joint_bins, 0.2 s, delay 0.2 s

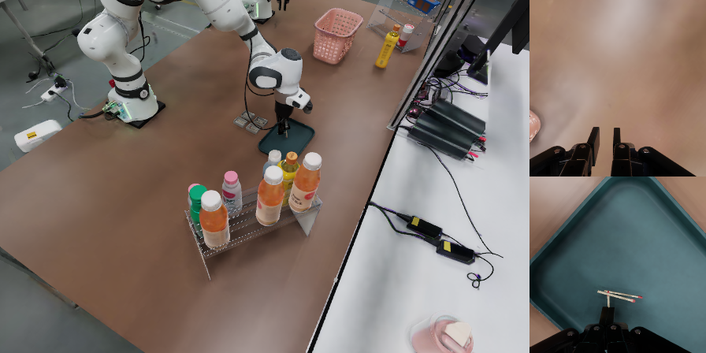R joints 11 35 8 -114 -9 149 -17, 570 -313 15, 0 1 -100, 69 -72 -1, 1. L joints -58 -9 4 -129 0 125 2, 320 124 292, 4 -7 -100, -80 -60 1, 18. Camera 888 -1139 884, -24 54 -81, 87 49 6

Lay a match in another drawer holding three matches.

126 118 130 126 130 120 129 0 128 128 128 128 128 128 128 52
